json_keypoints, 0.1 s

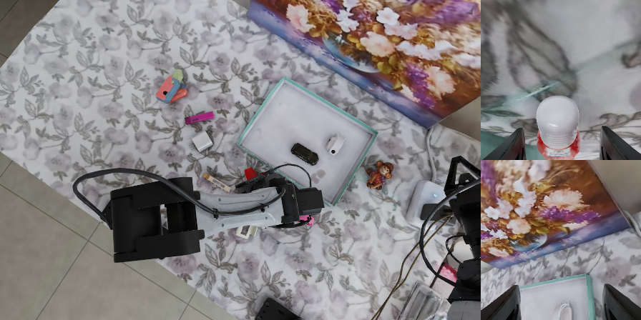R 443 -278 250, 83 37 -42, 1 -76 -65, 58. L 254 45 18, 26 38 -89, -83 56 0, 53. Camera 161 21 769, 16 11 -98, 53 -85 -1
{"right": {"points": [343.1, -321.9, 299.8, 442.3, -248.1, 274.8, 443.1, -307.3, 224.4]}, "left": {"points": [223.2, -1.0, 124.8, 224.3, 64.9, 18.1, 284.5, 24.4, 18.4]}}

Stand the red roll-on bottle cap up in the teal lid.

{"right": {"points": [342.9, -321.6, 299.7, 442.2, -248.0, 274.5, 442.9, -307.2, 224.1]}, "left": {"points": [223.3, -0.9, 124.8, 224.5, 65.3, 18.3, 285.0, 24.6, 18.6]}}
